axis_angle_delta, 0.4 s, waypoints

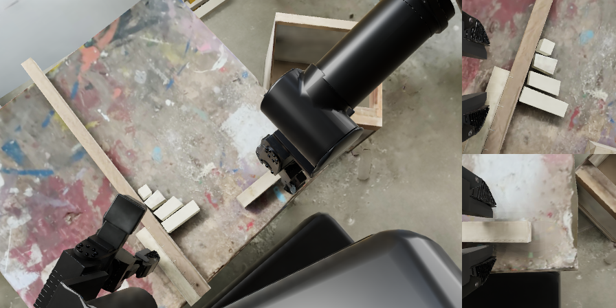R 248 -187 19, 0 0 -100, -100 1 0, 37. L 315 123 46, 11 -26 -96, -95 -32 -2, 45. Camera 171 3 877, 19 -16 -97, -64 -77 0

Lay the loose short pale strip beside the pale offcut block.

right position: 0.0 0.0 -0.1; rotation: -0.99 0.10 -0.09 0.4; gripper: 1.5
left position: 0.2 6.4 -0.1; rotation: -0.55 -0.23 0.81 11.0; gripper: 4.5
